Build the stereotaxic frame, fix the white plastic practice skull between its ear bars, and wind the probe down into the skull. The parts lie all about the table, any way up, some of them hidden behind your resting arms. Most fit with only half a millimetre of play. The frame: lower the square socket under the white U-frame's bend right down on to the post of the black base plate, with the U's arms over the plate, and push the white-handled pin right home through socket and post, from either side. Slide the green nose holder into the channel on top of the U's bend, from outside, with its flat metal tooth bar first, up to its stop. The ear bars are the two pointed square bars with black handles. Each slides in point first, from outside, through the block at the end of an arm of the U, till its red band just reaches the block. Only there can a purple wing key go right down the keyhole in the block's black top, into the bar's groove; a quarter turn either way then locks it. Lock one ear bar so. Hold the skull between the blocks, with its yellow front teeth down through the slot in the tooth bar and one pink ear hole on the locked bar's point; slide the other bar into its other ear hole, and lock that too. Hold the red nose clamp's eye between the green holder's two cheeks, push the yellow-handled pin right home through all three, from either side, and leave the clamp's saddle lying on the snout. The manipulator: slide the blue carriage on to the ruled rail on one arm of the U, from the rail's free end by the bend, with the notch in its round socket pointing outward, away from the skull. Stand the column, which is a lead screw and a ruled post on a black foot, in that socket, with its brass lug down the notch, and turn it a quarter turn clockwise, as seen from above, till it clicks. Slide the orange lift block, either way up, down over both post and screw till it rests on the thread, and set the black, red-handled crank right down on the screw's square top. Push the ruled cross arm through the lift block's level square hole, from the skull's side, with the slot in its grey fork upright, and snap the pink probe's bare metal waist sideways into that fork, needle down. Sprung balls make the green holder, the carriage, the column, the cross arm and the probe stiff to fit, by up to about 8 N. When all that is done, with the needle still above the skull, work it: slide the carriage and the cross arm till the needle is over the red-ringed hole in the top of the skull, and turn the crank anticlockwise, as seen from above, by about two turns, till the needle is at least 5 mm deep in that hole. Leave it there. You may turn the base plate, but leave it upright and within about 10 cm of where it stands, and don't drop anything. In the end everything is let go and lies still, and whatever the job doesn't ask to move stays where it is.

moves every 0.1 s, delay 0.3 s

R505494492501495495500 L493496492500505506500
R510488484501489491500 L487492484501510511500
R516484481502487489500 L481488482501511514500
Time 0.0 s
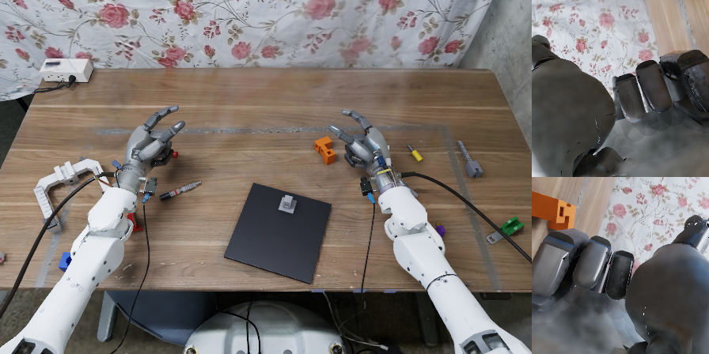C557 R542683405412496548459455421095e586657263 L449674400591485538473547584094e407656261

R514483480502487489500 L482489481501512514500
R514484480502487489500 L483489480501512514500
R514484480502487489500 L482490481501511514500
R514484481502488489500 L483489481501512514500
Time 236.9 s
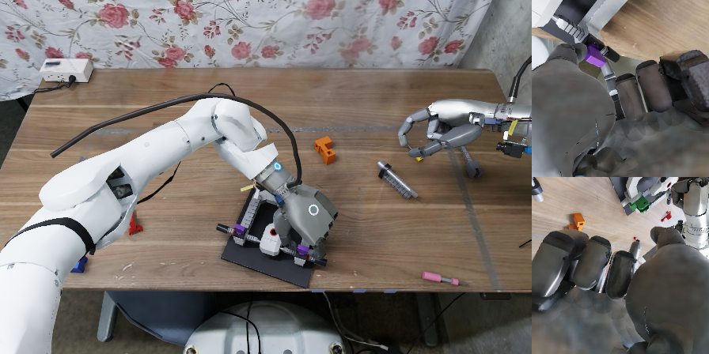C557 R568652365434568468523477405020e618619268 L518694329505600500595495470022e436619314

hold
hold
hold
L500492499
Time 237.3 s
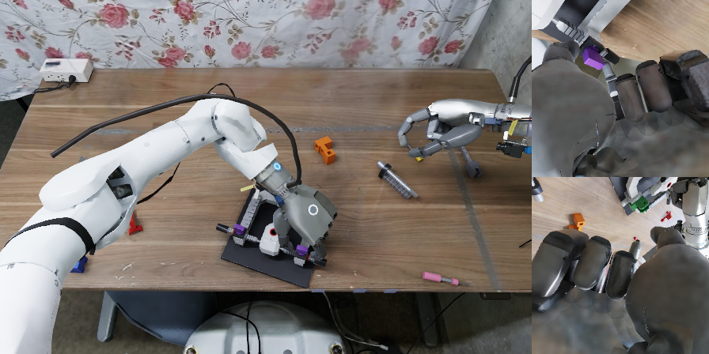C557 R568652365434568468523477405020e618619268 L518695330505600500595495470037e436619314

L500485499
L499469502
L497456502
L496472504
L496494504
L497504500
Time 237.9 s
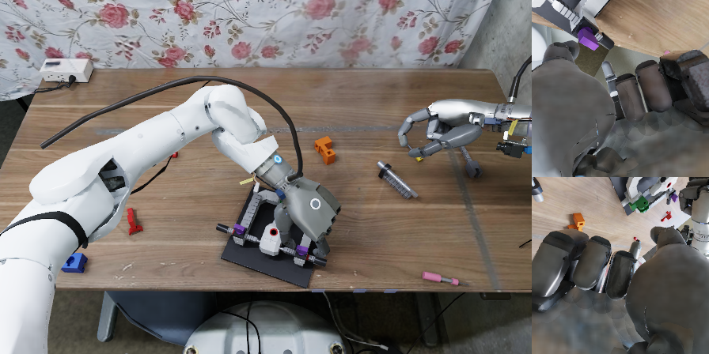C557 R568652365434568468523477405020e618619268 L519682328506600499595493471037e434615316

hold
hold
hold
L494504493499494496488
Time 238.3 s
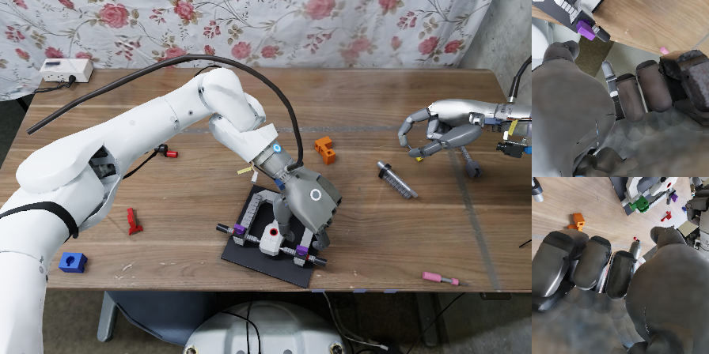C557 R568652365434568468523477405020e618619268 L518681329505600500595495470037e430612316

L488508485497488492488
L477516487497485492495
L476515492498485492500e442511471
L472513498499485493500e447504470
L468514499500486495500
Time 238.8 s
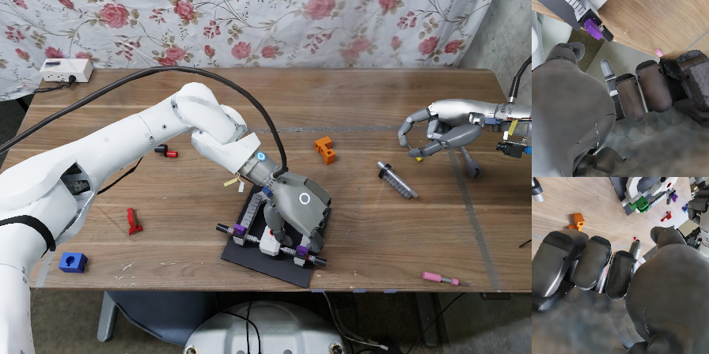C557 R568652365434568468523477405020e618619268 L513684326514599499598486484027e417616310

L476512498499490497500
L477508501500491497500
L473508505501490497500
L466512505501489499500
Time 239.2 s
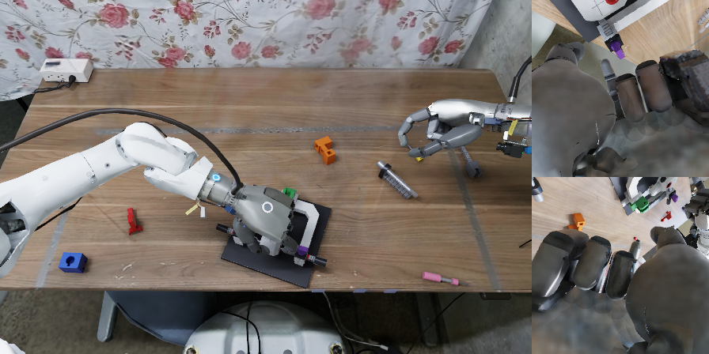C557 R568652365434568468523477405020e618619268 L501689326521598501598479504027e398619298

L467510504502490499500
L467509505502491500500
L466509506502491500500
L466508506502492501500
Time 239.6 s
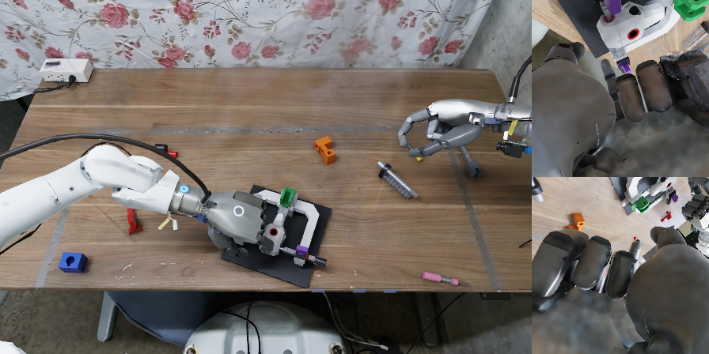C557 R568652365434568468523477405020e618619268 L489693329523597507596476518027e388619288

L465508505502492502500
L467506506503492501500
L466506506503493502500
L465506506503494503500
